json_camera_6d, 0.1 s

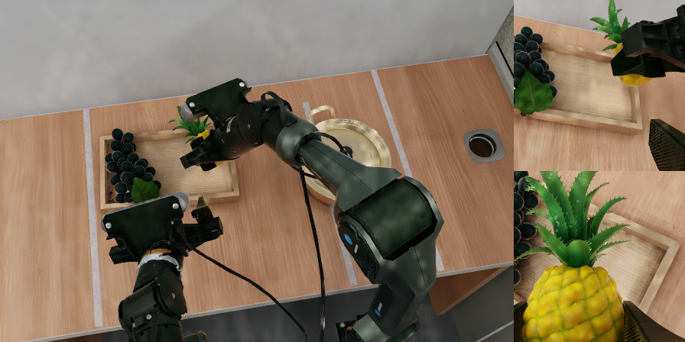R -79 -35 982, -43 18 88, 79 -40 47, 57. L -133 67 872, -3 -46 89, 95 -28 -12, 95. Camera 973, 0 -44 -90
{"right": {"position": [-0.079, -0.035, 0.982], "rotation": [-0.436, -0.899, -0.035, 0.788, -0.400, 0.468], "gripper": 0.057}, "left": {"position": [-0.133, 0.067, 0.872], "rotation": [-0.300, -0.842, -0.449, 0.954, -0.279, -0.115], "gripper": 0.095}}

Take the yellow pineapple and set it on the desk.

{"right": {"position": [-0.073, -0.038, 0.981], "rotation": [-0.513, -0.844, -0.153, 0.646, -0.497, 0.579], "gripper": 0.017}, "left": {"position": [-0.119, 0.043, 0.883], "rotation": [-0.423, -0.858, -0.293, 0.898, -0.352, -0.265], "gripper": 0.095}}
